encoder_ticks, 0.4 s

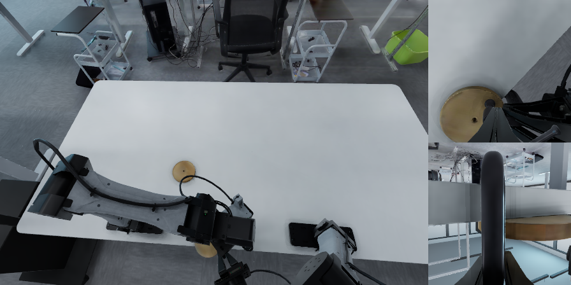R joints 131 127 66 -58 68 -61, -67 9 33, 82 46 -33, -50 87 -2, 13. L joints -95 89 62 -52 -2 -50, -23 2 94, 2 -20 -98, -71 -69 13, 0. Camera -81 1 723, 50 8 -86, 8 -100 -4
3534,3488,2805,1385,2819,1355,13,965,3057,2752,1460,2026,1481,0

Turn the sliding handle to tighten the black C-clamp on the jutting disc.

3534,3488,2805,1385,2819,1355,0,950,3084,2786,1462,2039,1464,0
